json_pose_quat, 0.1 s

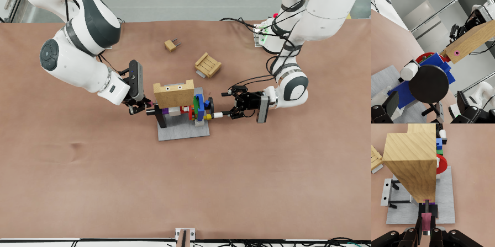R 500 -128 266, -9 45 -89, 99 11 -5, 16. L 461 165 169, 11 -99 0, -56 -6 83, 89. Camera 827 30 932, -34 -2 -94, 0 100 -2
{"right": {"position": [0.500, -0.128, 0.266], "rotation": [0.190, -0.654, -0.719, -0.140], "gripper": 0.016}, "left": {"position": [0.461, 0.165, 0.169], "rotation": [0.662, 0.688, -0.171, 0.244], "gripper": 0.089}}

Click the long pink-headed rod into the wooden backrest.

{"right": {"position": [0.500, -0.126, 0.266], "rotation": [0.192, -0.655, -0.717, -0.141], "gripper": 0.000}}
